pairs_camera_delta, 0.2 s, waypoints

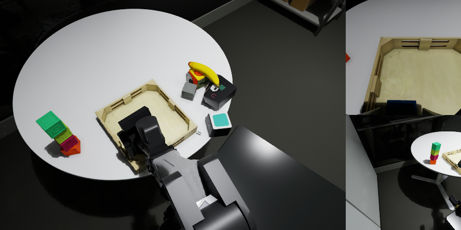R -121 85 776, -53 -27 81, 78 -52 33, 70. Camera 767, 1 -51 -86

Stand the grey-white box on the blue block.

position x=-2 y=-20 z=-25 rotation rx=+3.8 ry=-1.4 rz=+0.9 grip=-1
